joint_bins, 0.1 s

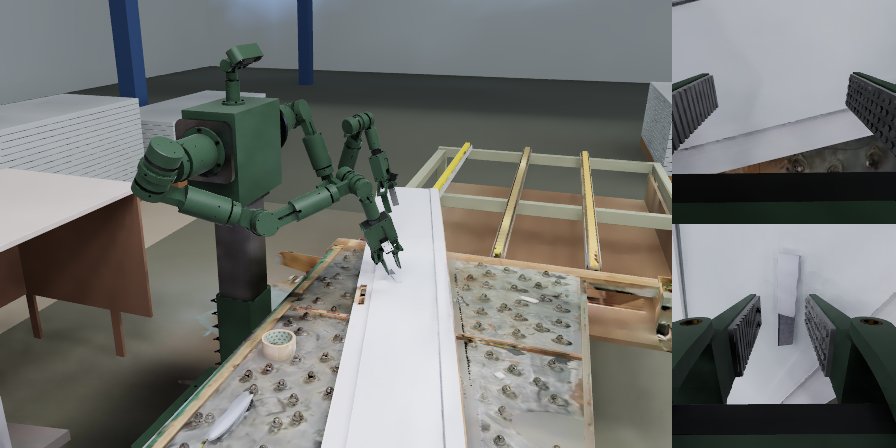R joints 149 -127 56 40 23 -78 -78, 492 102 101, 16 45 -88, -74 -53 -41, 33. L joints -110 -87 109 -139 -7 139 -24, 402 427 183, 31 -2 -95, 0 -100 2, 85. Camera 953 -1675 915, -32 88 -34, 94 35 0

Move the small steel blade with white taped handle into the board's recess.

132 134 118 139 142 120 136 151 128 128 128 128 128 128 128 255
